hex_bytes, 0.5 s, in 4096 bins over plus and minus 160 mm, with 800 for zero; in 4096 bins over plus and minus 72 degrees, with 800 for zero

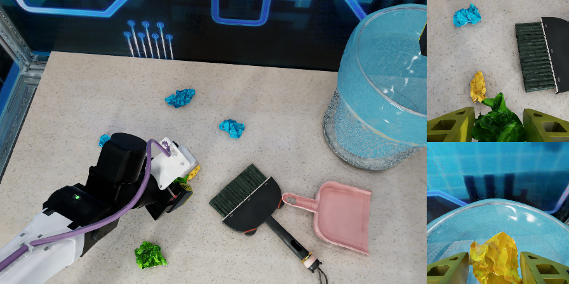R 383 415 407, 14 46 88, 99 -1 -16, 39. L -64 641 233, 54 73 42, 62 1 -79, 37. Camera 759, 1 90 44, 100 -1 0

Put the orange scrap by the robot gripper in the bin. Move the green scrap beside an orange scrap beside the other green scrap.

58B7ECA088017037FF516521A4184E75A78A899A7E
